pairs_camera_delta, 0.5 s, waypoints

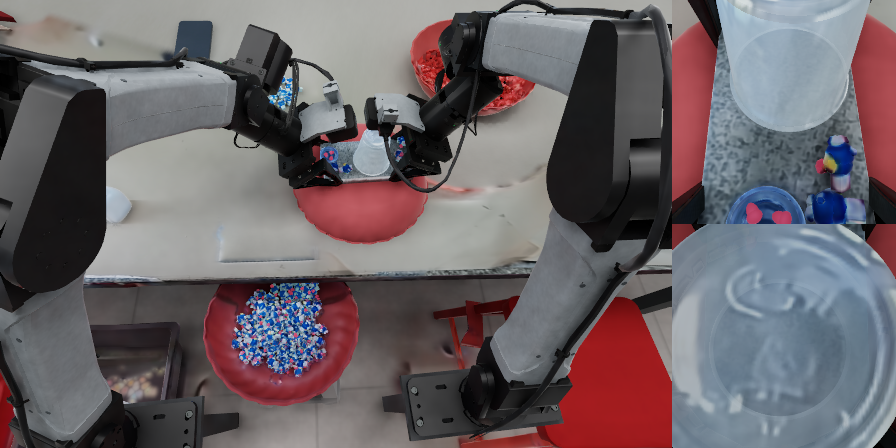R 94 -110 627, -52 41 75, -11 -90 42, 72. L -6 -103 617, 66 25 70, 11 90 -42, 72. Camera 578, 4 -43 -90

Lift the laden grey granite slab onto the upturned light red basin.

R: position x=-1 y=+3 z=+1 rotation rx=-0.8 ry=+0.0 rz=+0.1 grip=+26 | L: position x=-1 y=+3 z=+1 rotation rx=-0.7 ry=-0.2 rz=+0.2 grip=+26
